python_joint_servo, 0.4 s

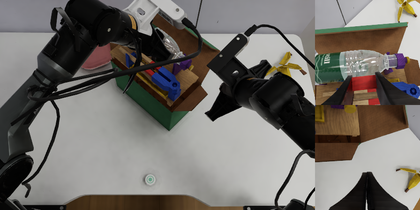R joints 38 72 -65 -18 59 -1, 286 -161 275, 51 10 -85, 62 -73 28, 0. L joints -38 105 -114 -2 68 5, 377 3 334, 43 -40 -81, -68 -73 0, 30. Camera -5 2 856, 39 -1 -92, 0 -100 1
right.servo_j([0.671, 1.260, -1.143, -0.321, 1.031, -0.021])
right.gripper.move(0.000)
left.servo_j([-0.659, 1.831, -1.998, -0.029, 1.187, 0.092])
left.gripper.move(0.030)

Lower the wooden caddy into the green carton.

left.servo_j([-0.662, 1.787, -1.901, -0.025, 1.079, 0.094])
left.gripper.move(0.000)
